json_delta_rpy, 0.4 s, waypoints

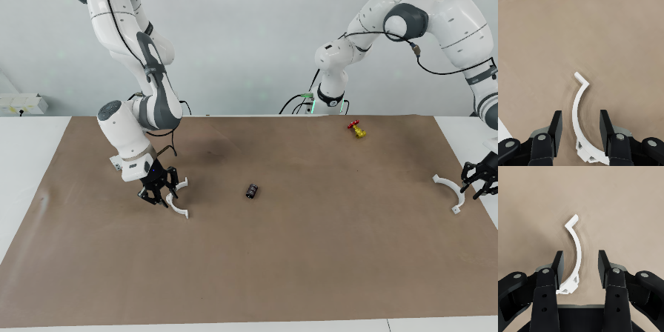R 589 -257 69, 27 30 -92, 76 -65 1, 40. L 581 758 64, 30 -26 -92, -62 -79 1, 40. Camera 1036 -32 885, -58 4 -82, 3 100 2

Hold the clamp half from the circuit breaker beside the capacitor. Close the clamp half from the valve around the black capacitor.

{"right": {"position": {"x": 1.6, "y": 7.4, "z": -3.9}, "rotation": {"roll": 1.4, "pitch": -0.3, "yaw": 1.5}}, "left": {"position": {"x": 7.2, "y": 1.7, "z": 3.9}, "rotation": {"roll": 0.0, "pitch": -1.7, "yaw": 0.1}, "grip": 0.46}}
